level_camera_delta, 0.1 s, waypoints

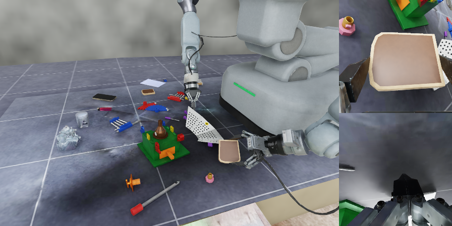R 134 543 1019, 7 86 -50, 99 0 13, 0. L 224 498 622, -73 51 45, 4 -63 78, 85. Camera 584, 0 48 88, 100 0 0

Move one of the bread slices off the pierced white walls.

R499500500499500500500 L528509475460506508458
